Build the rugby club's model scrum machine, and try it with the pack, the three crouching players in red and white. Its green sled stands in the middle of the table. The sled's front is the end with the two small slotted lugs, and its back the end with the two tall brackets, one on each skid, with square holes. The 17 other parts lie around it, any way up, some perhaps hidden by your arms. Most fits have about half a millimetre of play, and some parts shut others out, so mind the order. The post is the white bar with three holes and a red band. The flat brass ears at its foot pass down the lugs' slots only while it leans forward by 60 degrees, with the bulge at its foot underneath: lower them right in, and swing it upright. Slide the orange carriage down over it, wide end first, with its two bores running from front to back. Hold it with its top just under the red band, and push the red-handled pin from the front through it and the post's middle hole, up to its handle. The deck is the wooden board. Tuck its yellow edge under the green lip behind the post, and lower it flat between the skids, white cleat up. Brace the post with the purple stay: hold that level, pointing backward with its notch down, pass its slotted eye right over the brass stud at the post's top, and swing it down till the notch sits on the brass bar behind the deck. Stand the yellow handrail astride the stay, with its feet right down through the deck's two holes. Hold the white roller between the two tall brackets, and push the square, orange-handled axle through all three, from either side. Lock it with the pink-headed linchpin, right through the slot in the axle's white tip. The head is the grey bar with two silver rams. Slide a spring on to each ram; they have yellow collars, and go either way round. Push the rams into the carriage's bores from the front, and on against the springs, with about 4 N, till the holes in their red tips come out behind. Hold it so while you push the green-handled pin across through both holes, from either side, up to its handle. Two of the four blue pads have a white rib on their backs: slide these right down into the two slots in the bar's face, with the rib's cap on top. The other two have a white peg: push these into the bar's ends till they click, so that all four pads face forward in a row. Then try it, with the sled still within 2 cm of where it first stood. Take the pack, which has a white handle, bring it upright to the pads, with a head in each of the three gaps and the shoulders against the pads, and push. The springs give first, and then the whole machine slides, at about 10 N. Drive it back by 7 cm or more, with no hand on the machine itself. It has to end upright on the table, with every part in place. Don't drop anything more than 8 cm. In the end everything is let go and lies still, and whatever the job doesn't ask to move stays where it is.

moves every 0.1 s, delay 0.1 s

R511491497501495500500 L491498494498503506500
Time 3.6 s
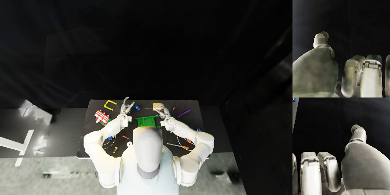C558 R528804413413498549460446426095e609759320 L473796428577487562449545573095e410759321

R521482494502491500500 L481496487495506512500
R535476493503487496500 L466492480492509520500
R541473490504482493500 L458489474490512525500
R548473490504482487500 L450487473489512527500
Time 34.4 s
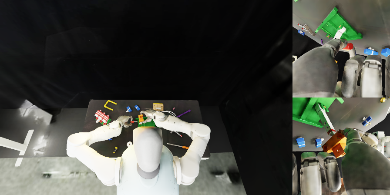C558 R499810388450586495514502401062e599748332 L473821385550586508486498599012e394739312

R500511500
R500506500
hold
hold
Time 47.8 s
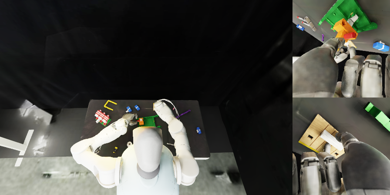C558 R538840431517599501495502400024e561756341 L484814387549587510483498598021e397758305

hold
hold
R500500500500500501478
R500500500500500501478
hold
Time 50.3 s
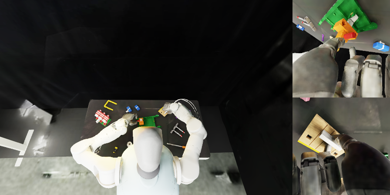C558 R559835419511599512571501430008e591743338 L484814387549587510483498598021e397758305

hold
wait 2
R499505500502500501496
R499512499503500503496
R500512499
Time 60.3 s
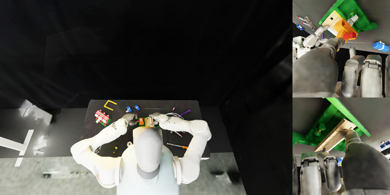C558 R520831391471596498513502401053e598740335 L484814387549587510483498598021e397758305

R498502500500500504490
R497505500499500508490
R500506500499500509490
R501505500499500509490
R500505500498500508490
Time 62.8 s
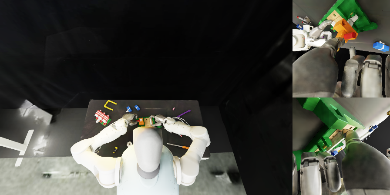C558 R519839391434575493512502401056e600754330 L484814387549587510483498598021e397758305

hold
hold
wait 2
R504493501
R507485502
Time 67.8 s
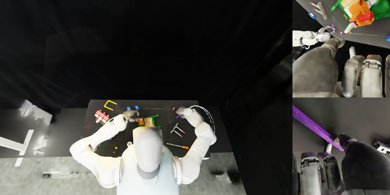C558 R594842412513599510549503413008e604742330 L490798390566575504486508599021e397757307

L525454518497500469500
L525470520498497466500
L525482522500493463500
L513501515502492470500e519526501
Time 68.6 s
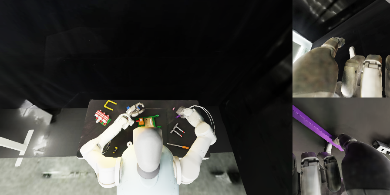C558 R594842412513599510549503413008e604742330 L500784403599506513486518597021e408771308

L498501500
hold
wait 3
R499486500
R499471500500501501496
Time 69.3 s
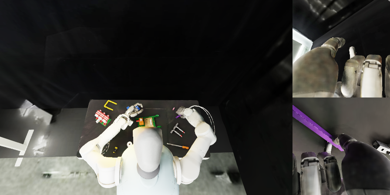C558 R593841411513599510549502413008e605741329 L498785403599505514485518597021e407771307

R495456502499506510496
R490448499497510518496
R487446499496513524496
R484447498494515527496
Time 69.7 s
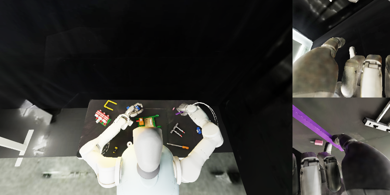C558 R589822411493600506538508408008e612733324 L498785403599505514485518597021e407771307

R482450497493516528496
R482453498493516529496
R482458497492516529496
R481461497491516529496
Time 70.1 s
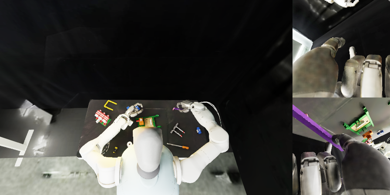C558 R582804410457590503514510401008e619730317 L498785403599505514485518597021e407771307

R481467497490516529496
R482471497489516529496
R482474496488516528496
R480475496487516528496
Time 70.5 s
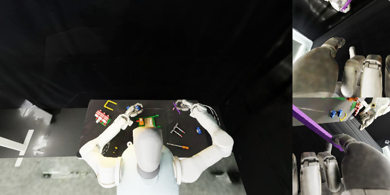C558 R571787408419558507485492401008e623732309 L498785403599505514485518597021e407771307

R480478497486517529496
R478480496485517531496
R477484496483517532496
R476486496481518533496
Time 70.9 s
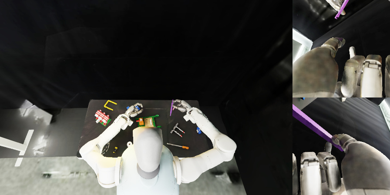C558 R561777407404519522472461413008e626734304 L498785403599505514485518597022e407771307

R476491496481518532496
R475494495480517532496
R476498496480515529496
R476501495480513527496
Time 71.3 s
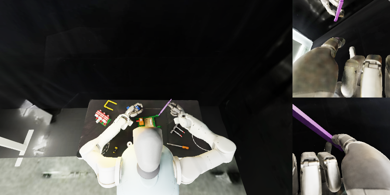C558 R550772405414483548480425437008e626738304 L498785403599505514485518597022e407771307

R478504496481512525496
R479506496482511524496
R479508496482510523496
R480509497482509521496
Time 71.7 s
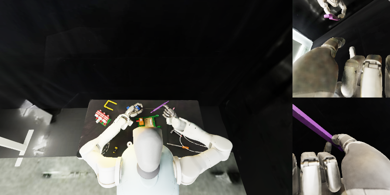C558 R542773404435470569504407463008e624742307 L498785403599505514485518597022e407771307

R480511497482508521496
R480514496482508521496
R479518496480508522496
R478521496478507523496
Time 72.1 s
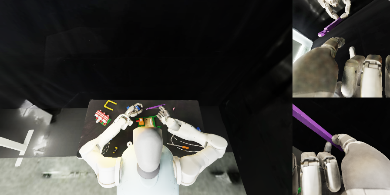C558 R534779404455474585532406488008e619748312 L498785403599505514485518597022e407771307

R476527496476507524496
R475533496474507525496
R477533496477506522496
R481531497481504518496
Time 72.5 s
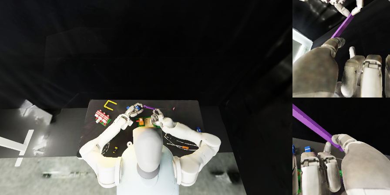C558 R525792403472494596564424514008e614756316 L498785403599505514485518597022e407771307

R486523498487502512496
R491515499492501508496
R495507500496501504496
hold
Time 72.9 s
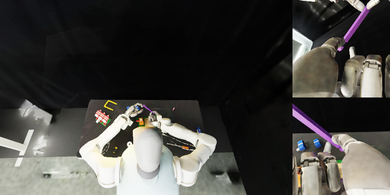C558 R520801402475507597576440524008e610760317 L498785403599505514485518597022e407771307

hold
hold
hold
L508503502500502499500
L517506505500505499500
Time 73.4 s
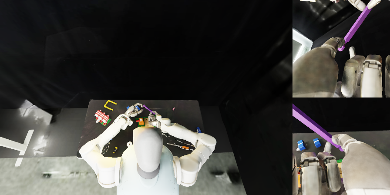C558 R520801402476508597576440524008e609761318 L499785403599505514486519597022e408771308

L520504503500504500500
L518501502
L514501502
L511501501
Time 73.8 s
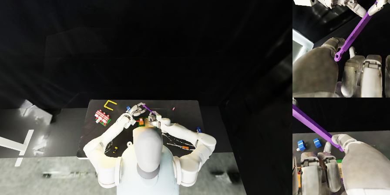C558 R520801402476507597576440524008e609761318 L506786404599504510490519598022e412773311

L506501500
hold
hold
hold
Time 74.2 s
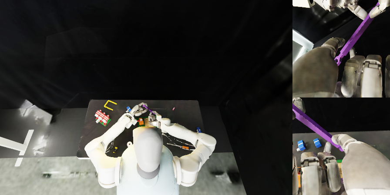C558 R520801402476507597576440524008e609761318 L509786404599504510490519598022e414774312

L500501500500500500477
L500501500500500500477
L500500500500500500493
L500500500500500500493
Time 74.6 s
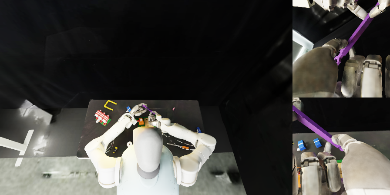C558 R520801402475507597576440524008e609761318 L509786405599504510490519598010e414774312

L500500500500500500493
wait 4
R500500500500500500515
R500500500500500500515
R500500500500500500509
hold
hold
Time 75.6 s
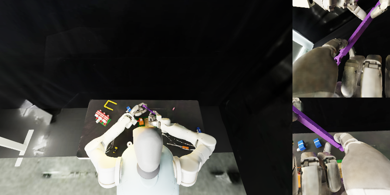C558 R520801402475507597576440524017e610761317 L509786405599504510490519598010e414774312

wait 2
R501495493
R502491486
R504491485
R504491485
R502495492
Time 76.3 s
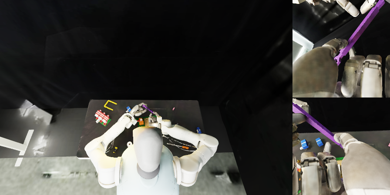C558 R520797397475507597576440524017e612759315 L509786405599504510490519598010e414774312

hold
hold
hold
R503489496507494502500
R505477492513489504500
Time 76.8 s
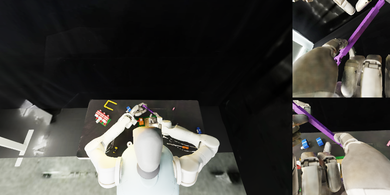C558 R521795395473505596576440524017e614758314 L509786405599504510490519598010e414774312

R508467493520486502500 L497489494503497496493
R508459495527484501500 L494477488505495491493
R508459500530486497500 L494480489504495492493
R507461504532487494500 L495485492504496494493
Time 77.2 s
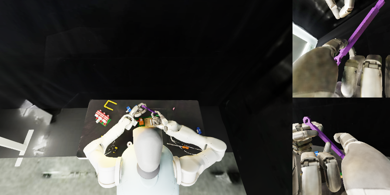C558 R523780392453473584573434519017e620753308 L507781401599496514486515598010e412775309

R506463509534489491500 L498491495502498497493
R505466513536491488500 L499498499
R502472515536492485500
R501476518536494482500
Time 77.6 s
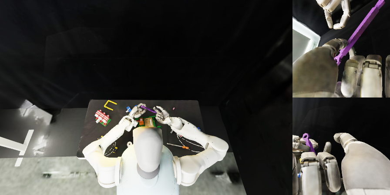C558 R526765396435445552559420490017e621749309 L506778400598492517484514598010e411775307

R499482519536495479500
R498487519535495478500
R496494518534495477500
R495499517533495475500
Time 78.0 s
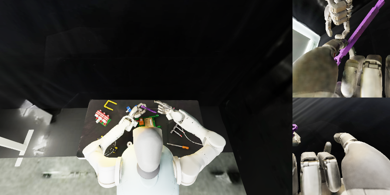C558 R525758404414452516534421449017e617747316 L506778400598492517484514598010e411775307

R495504514531495474500
R494508511529494475500
R493515506527493475500
R492519502526493475500
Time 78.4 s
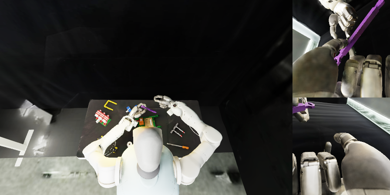C558 R523762409401488493512444418017e612743323 L506778400598492517484514598010e411775307

R492525496525492476500
R492528491524491478500
R494529485520491482500
R495528481517492486500
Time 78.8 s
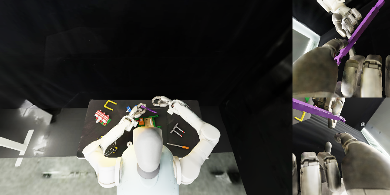C558 R520774406405527483509473404017e610741325 L506778400598492517484514598010e411775307

R500520485512495492500
R503511489507497496500
R503506494503499498500
R501502499
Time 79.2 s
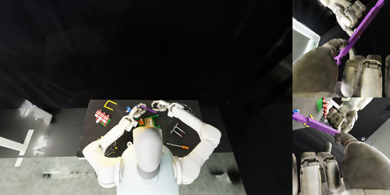C558 R520781400410541482514487402017e611741324 L506778400598492517484514598010e411775307

hold
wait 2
R492502499502500500500
R483505497504501500500
R482507496
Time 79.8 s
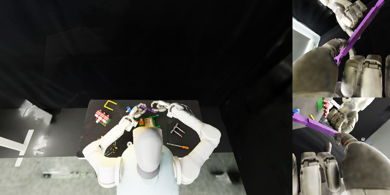C558 R517782400410541484513490401017e611741325 L506778400598492517484514598010e411775307

R485507497
R489506498
R491505498
R495503499
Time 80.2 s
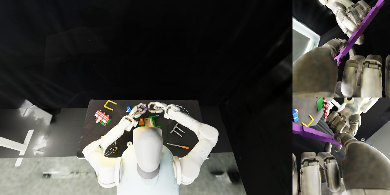C558 R511785399410541484513491401017e609743326 L506778400598492517484514598010e411775307

hold
hold
hold
R500500500500500499482
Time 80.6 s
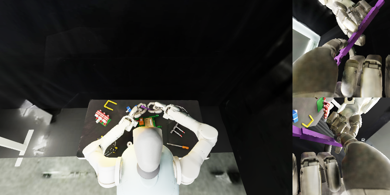C558 R510785399410541484513491401017e608743327 L506778400598492517484514598010e411775307

R500500500500500499482
R500500500500500500494
R500500500500500500494
R500500500500500500494
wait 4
L500500500500500500515
L500500500500500500515
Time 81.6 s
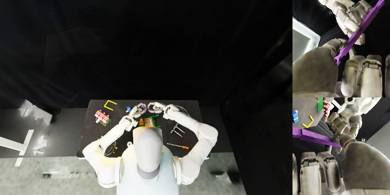C558 R510785398410542484513491401010e608743327 L506778400598492517484514598010e411775307

L500500500500500500509
hold
hold
hold
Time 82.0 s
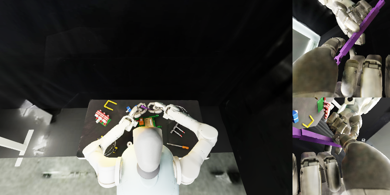C558 R510785398410542484513491401009e608743327 L506778400598492517484514598020e410775307

hold
L492501498
L484503497
L482504497
L483503497
L490502498
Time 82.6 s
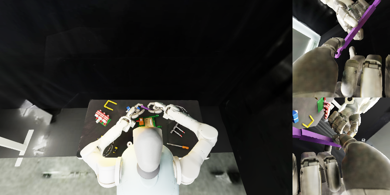C558 R510785398410542484513491401009e608743327 L500779399598492517484513598020e408774305

L498501499
L500500500
L500500500
hold
R516503507500500502494
R531506514501499504494
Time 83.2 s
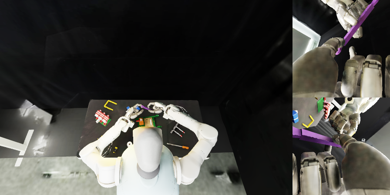C558 R512786399410541484513491401009e608743327 L498779398598492517484513598020e407773304

R539522516496499499494
R542537516491499493494
R528546510490497484494
R513551505489496477494
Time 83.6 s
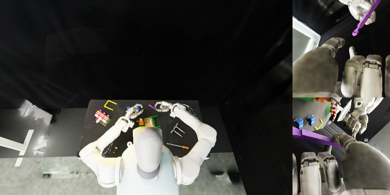C558 R528798406414546480513482403009e606744328 L498779398598492517484514598020e407773304

R494544498494495472494
R482539493499493469494
R470522488509492471494
R463508484518492474494
